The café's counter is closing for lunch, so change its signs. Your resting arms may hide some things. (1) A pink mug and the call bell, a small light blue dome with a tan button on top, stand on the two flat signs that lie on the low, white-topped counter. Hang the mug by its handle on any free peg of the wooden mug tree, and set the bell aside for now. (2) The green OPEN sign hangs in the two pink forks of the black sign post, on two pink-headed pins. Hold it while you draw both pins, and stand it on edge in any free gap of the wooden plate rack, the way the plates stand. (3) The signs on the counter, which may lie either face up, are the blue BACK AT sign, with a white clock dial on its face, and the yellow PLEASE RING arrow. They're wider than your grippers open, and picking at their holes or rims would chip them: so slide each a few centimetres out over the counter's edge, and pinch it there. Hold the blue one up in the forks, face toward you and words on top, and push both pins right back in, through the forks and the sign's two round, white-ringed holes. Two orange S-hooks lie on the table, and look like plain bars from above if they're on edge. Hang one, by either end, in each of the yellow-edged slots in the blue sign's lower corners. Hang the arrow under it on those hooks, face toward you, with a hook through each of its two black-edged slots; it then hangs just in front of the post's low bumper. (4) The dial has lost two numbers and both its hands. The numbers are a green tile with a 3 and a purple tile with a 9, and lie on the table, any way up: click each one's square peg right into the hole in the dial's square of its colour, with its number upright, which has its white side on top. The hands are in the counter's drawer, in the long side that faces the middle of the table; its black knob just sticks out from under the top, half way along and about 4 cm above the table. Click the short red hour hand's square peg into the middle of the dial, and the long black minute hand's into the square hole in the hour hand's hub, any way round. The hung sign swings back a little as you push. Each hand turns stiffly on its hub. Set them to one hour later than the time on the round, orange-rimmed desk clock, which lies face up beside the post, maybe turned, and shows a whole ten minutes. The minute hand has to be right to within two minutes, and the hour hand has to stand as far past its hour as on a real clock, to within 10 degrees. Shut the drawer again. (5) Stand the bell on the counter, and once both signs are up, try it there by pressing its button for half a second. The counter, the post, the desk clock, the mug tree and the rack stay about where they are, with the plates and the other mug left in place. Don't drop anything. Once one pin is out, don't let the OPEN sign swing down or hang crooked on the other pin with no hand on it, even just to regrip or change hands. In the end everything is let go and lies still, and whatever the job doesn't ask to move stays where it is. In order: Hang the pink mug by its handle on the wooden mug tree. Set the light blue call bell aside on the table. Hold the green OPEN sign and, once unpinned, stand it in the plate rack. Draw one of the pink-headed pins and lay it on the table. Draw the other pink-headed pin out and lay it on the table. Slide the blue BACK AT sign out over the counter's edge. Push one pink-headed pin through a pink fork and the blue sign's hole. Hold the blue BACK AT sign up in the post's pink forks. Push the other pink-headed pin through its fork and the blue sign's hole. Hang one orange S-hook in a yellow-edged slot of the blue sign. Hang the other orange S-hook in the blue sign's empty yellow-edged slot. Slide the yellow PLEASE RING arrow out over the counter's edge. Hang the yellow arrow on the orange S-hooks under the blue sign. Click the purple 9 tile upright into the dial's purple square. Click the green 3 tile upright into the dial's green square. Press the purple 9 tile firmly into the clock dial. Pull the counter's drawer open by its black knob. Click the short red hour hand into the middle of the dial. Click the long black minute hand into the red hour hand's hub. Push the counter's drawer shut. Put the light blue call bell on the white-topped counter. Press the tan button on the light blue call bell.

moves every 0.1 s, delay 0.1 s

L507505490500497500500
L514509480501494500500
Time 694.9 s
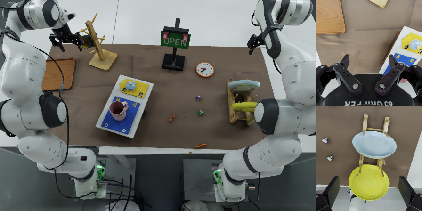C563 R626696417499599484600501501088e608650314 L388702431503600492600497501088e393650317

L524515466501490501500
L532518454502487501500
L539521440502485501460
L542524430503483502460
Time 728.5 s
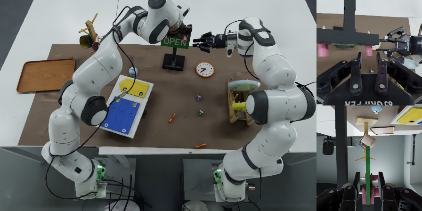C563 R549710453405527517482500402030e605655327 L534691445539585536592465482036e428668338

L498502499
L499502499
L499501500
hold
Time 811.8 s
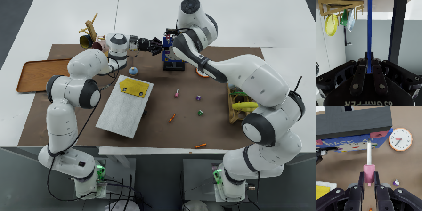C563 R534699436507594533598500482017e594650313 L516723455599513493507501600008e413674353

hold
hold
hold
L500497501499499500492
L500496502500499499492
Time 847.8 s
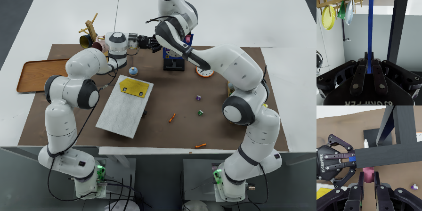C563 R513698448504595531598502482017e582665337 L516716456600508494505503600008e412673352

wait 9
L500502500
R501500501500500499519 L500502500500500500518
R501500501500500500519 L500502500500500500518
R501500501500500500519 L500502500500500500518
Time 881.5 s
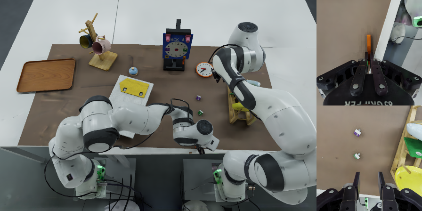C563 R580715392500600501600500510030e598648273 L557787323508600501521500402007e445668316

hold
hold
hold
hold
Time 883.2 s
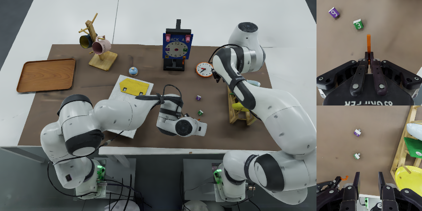C563 R580715392500600501600500510030e598648273 L549771356529586541550523417007e432658311

L475486520511492488493
L474486528514490485493
L478489520511493488493
L472488532515490485493
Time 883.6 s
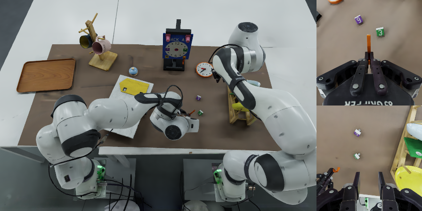C563 R580715392500600501600500510030e598648273 L544767367534575557562528427007e429656310

L467485542519487483493
L463483552522484480493
L462483555522484480493
L463484556522485480493
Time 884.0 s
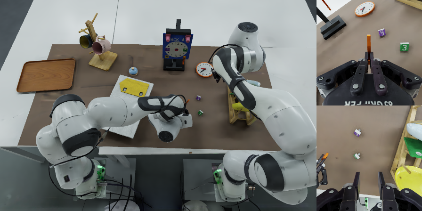C563 R580715392500600501600500510030e598648273 L537763384534555576577529444007e428656310

L465487557521487481493
L468491558520488481493
L471496560518489482493
L473498562517489483493
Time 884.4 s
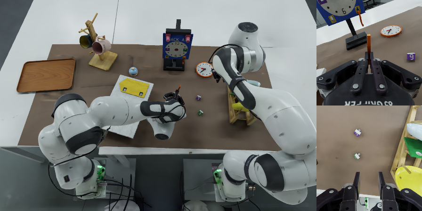C563 R580715392500600501600500510030e598648273 L528756404527528592591524466007e430657312

L476499565516490484493
L480498567516491485493
L484499566515493486493
L487500565514494487493
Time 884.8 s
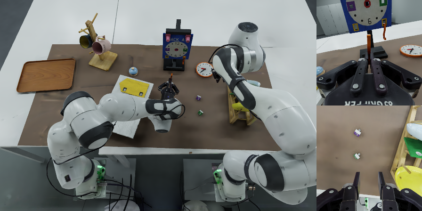C563 R580715392500600501600500510030e598648273 L517753426514504599598513486007e437664319

L492502557511496489493
L495503551509498490493
L499503543507500493493
L501503537505501494493
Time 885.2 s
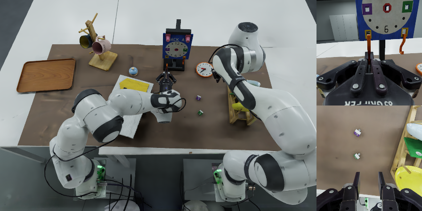C563 R580715392500600501600500510030e598648273 L513752441506493600600505494007e443670325

L504504534503503496493e501516524
L506504533502504497493e498514525
L505505524500504498493
L504506515499504498493
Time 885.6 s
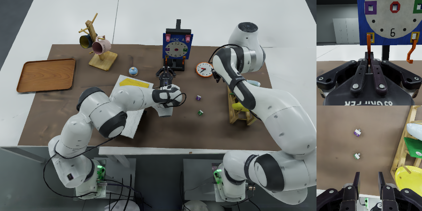C563 R580715392500600501600500510030e598648273 L513751452503489599600501497007e444675331

L506507506499505499493
L508507500499505500493
L508507498499505500493
L507507499499505500493
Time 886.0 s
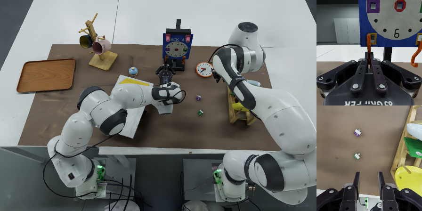C563 R580715392500600501600500510030e598648273 L513751453503488599600501497007e444676333

L504507500499504500493
L501506501498503499493
L499504501
hold
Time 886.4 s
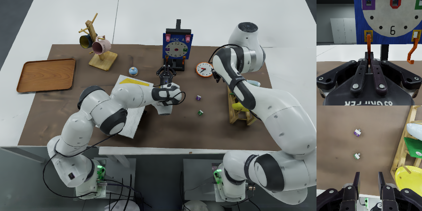C563 R580715392500600501600500510030e598648273 L514752453506489599600501494007e444676333

hold
L500498498
L500498498
L500498498
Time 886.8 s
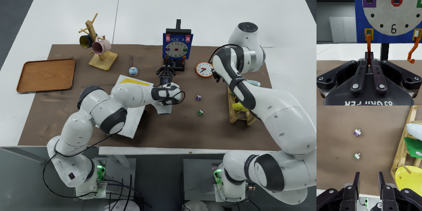C563 R580715392500600501600500510030e598648273 L514753454507490599600500493007e444676334

L499497499
L499497499
L499497499
L499498499
L499499499
L498500499
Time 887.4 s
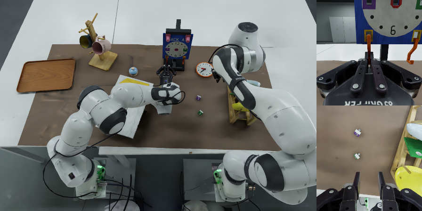C563 R580715392500600501600500510030e598648273 L515752454507490599600500493007e444676334

L498501499
L498501499
L498501499
hold
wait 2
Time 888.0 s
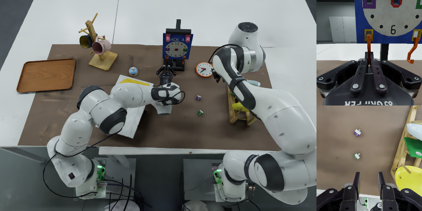C563 R580715392500600501600500510030e598648273 L514753453507490599600500493007e444676333

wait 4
L500499500501499503493
L499498501501498506493
L499497501501498509493
L499497502501497510493
L500497501501498507493
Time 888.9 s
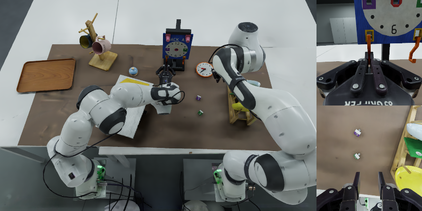C563 R580715392500600501600500510030e598648273 L513752454507490599600506494007e444676333

L501498500501498505493
L502498500500499503493
L502499500
L502499500
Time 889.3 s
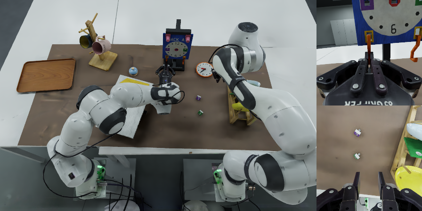C563 R580715392500600501600500510030e598648273 L513752454507489599599509494007e444676333

hold
hold
hold
hold
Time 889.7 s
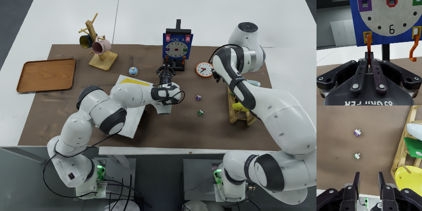C563 R580715392500600501600500510030e598648273 L514751454507489599599511494007e444676333

hold
hold
hold
L501500504
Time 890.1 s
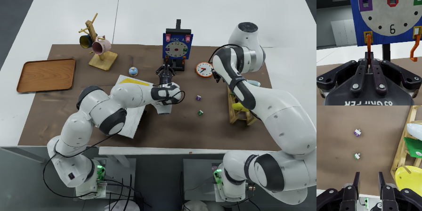C563 R580715392500600501600500510030e598648273 L514752454506490599599510495007e444676333

L501500506
L501501508
L501502510
L501503512
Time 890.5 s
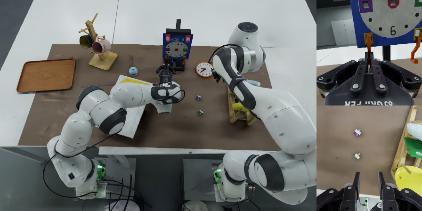C563 R580715392500600501600500510030e598648273 L514751455506490599599510495007e444676333

L501504513
L501505511
L502507509
L502508507
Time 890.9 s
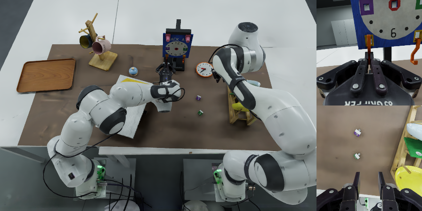C563 R580715392500600501600500510030e598648273 L513750457506490599599510495007e443676333

L502508506
L502507506
L502507506
L502506505
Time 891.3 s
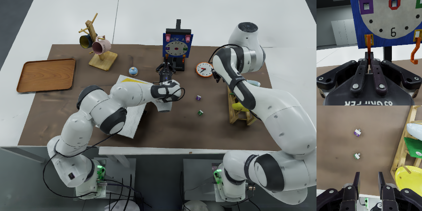C563 R580715392500600501600500510030e598648273 L514750457506490599599510495007e444676334

L502505504
L502502502
L502500500
L502498499
